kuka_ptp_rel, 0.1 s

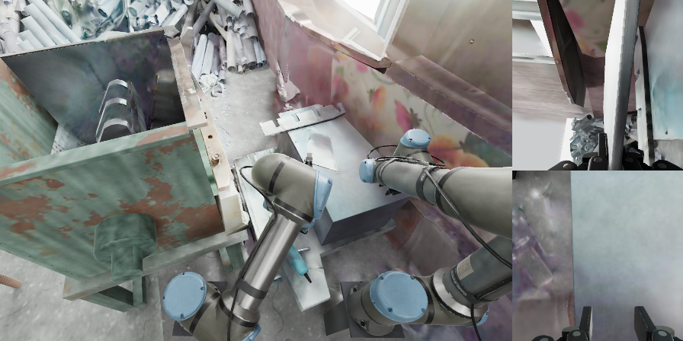R joints -92 -97 -128 -43 85 -109, 434 -449 67, 5 -6 -100, 95 30 3, 40. L joints -124 -152 -103 79 114 87, 576 -141 122, 98 -20 6, 4 -9 -100, 7. Camera -127 66 920, 62 3 -79, 1 -100 -3

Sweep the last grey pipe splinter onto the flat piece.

R: GRIP(39.8)
L: PTP_REL {A1 0.29, A2 -2.96, A3 0.71, A4 2.39, A5 -0.55, A6 -0.07}
L: GRIP(0.0)
